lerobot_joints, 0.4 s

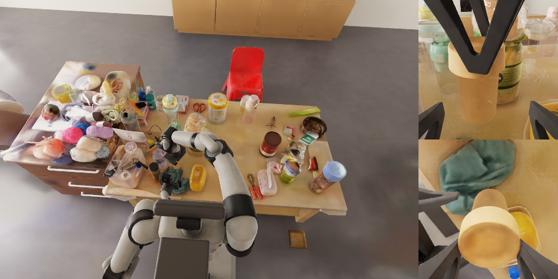R joints -85 -18 -96 -55 100 62 0, 387 134 219, 1 1 -100, 88 -47 1, 48. L joints 49 41 -5 -136 10 -15 7, 356 142 172, 97 -23 0, -23 -97 1, 72. Camera -165 -45 1263, 56 1 -83, 5 -100 2
{"right_j1.pos": -85.1, "right_j2.pos": -18.0, "right_j3.pos": -96.2, "right_j4.pos": -54.5, "right_j5.pos": 99.9, "right_j6.pos": 62.0, "right_j7.pos": 0.2, "right_grip.pos": 53, "left_j1.pos": 48.6, "left_j2.pos": 40.9, "left_j3.pos": -5.1, "left_j4.pos": -136.2, "left_j5.pos": 9.9, "left_j6.pos": -15.2, "left_j7.pos": 6.9, "left_grip.pos": 80}

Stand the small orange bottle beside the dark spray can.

{"right_j1.pos": -85.5, "right_j2.pos": -19.8, "right_j3.pos": -97.8, "right_j4.pos": -52.3, "right_j5.pos": 100.9, "right_j6.pos": 62.1, "right_j7.pos": -2.1, "right_grip.pos": 3, "left_j1.pos": 47.3, "left_j2.pos": 39.2, "left_j3.pos": -5.7, "left_j4.pos": -135.6, "left_j5.pos": 8.9, "left_j6.pos": -14.2, "left_j7.pos": 6.8, "left_grip.pos": 80}
